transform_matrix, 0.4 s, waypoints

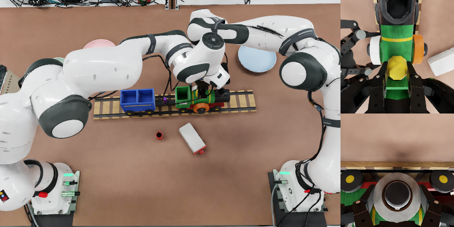R 405 -117 53, -71 -3 -70, 4 -100 0, 73. L 355 -110 130, 0 1 -100, -100 -4 0, 35. Camera -94 16 1035, 36 1 -93, -1 -100 -1
right matrix: 0.704 0.040 -0.709 0.405 0.031 -0.999 -0.025 -0.117 -0.709 -0.004 -0.705 0.053; gripper: 0.073
left matrix: 0.043 -0.999 -0.001 0.355 -0.999 -0.043 0.005 -0.110 -0.005 0.001 -1.000 0.130; gripper: 0.035

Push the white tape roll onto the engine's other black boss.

right matrix: 0.706 0.040 -0.707 0.404 0.031 -0.999 -0.025 -0.117 -0.708 -0.004 -0.706 0.053; gripper: 0.038
left matrix: 0.042 -0.999 0.000 0.355 -0.999 -0.042 0.006 -0.110 -0.006 0.000 -1.000 0.130; gripper: 0.006
